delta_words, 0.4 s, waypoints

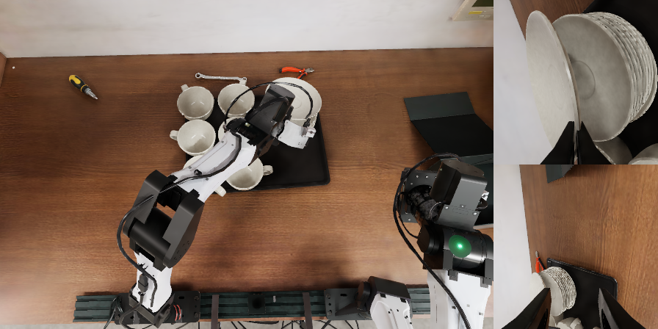R 326 678 217, 14 74 66, 0 66 -75, 36. L 79 784 430, 32 71 63, -33 70 -63, 3. Camera 920, -1 94 35, 100 1 0

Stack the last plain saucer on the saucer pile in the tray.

R away 1 tipaway 0 close 1 L down 6 near 2 tipleft 1 close 3
